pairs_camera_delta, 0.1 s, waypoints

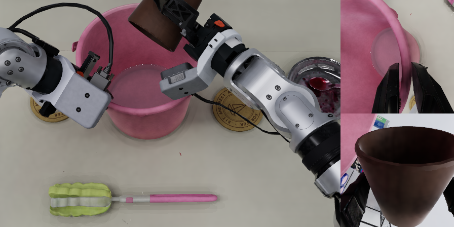R 2 -144 544, -65 -64 41, -38 -20 -90, 73. L -99 -19 582, 54 27 80, -52 85 6, 14. Camera 693, 0 -42 -91

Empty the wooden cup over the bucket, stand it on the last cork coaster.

R: position x=-1 y=+0 z=+0 rotation rx=-29.6 ry=-30.2 rz=+18.4 grip=-40 | L: position x=+0 y=-1 z=+0 rotation rx=-0.1 ry=-0.1 rz=-0.2 grip=-14
